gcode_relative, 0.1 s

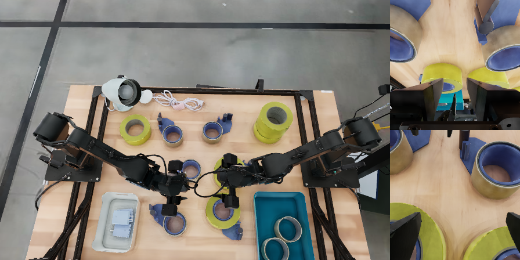R -82 -51 94, 0 66 -75, 100 -1 -1, 79. L -116 61 99, -4 -57 -82, 100 -8 0, 36. Camera -305 20 1040, 42 1 -91, 2 -100 0

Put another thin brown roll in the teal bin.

T1 G91 G1 X6.2 Y3.8 Z-0.1 A0.5 B-0.1 C0.2 S79.8
T2 G91 G1 X3.9 Y4.5 Z-1.3 A0.0 B0.0 C0.8 S36.0
